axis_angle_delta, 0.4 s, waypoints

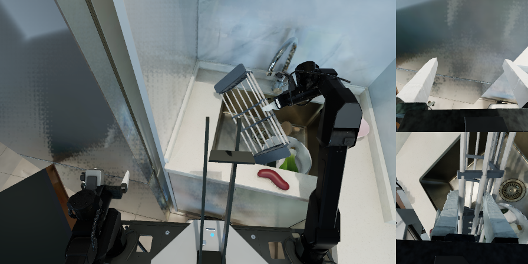R 452 -214 133, 17 59 -79, 62 -69 -38, 35. L 142 336 148, 93 4 -36, 2 -100 -5, 101. Camera -125 50 866, 52 1 -85, 4 -100 1

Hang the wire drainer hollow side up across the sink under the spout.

right position: 3.8 -1.7 -2.6; rotation: 0.74 0.36 -0.57 32.1; gripper: 0.0
